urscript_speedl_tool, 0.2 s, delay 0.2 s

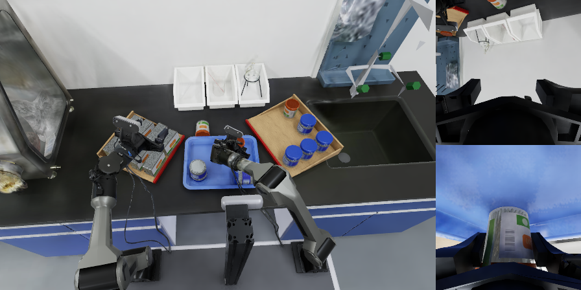R 74 985 643, 37 71 60, -86 1 52, 60. L -224 681 517, 35 31 88, -93 0 37, 83. Camera 1032, -1 83 55, 100 1 0

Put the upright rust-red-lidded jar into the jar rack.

speedl(in_tool([-0.160, 0.023, -0.020, -0.23, 0.07, -0.01]), a=5) # right
rq_move(105) # right
speedl(in_tool([0.000, 0.000, 0.000, 0.00, 0.00, 0.00]), a=5) # left
rq_move(3) # left
